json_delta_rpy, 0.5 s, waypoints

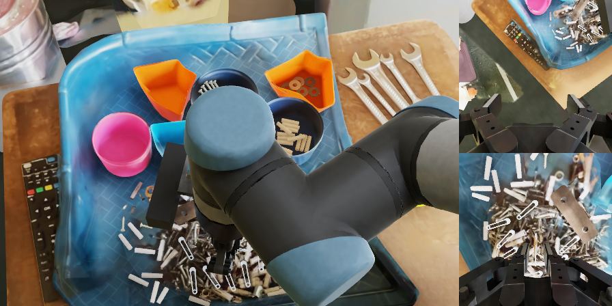R 323 12 43, -1 0 -100, 93 -37 -1, 21. L 335 277 305, 0 0 -100, -66 -75 0, 85. Camera 84 58 742, 46 -9 -88, -19 -98 0

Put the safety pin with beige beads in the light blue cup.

{"right": {"position": {"x": -1.3, "y": -0.8, "z": -3.0}, "rotation": {"roll": 0.0, "pitch": 0.0, "yaw": -0.6}}, "left": {"position": {"x": 0.0, "y": 0.0, "z": -0.1}}}
